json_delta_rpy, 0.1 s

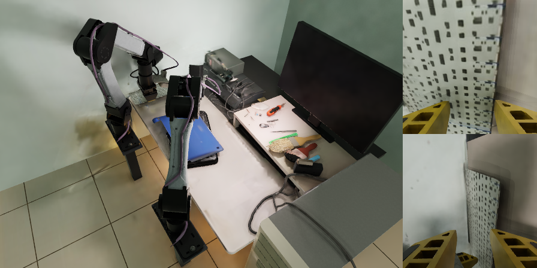R 317 321 50, 3 90 -44, -4 -44 -90, 34. L 175 365 23, -3 11 -99, -7 -99 -11, 44. Camera -123 -568 787, 36 58 -73, 84 -53 -1

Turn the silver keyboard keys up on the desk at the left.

{"right": {"grip": 0.35}, "left": {"position": {"x": 0.3, "y": 0.5, "z": 1.1}}}
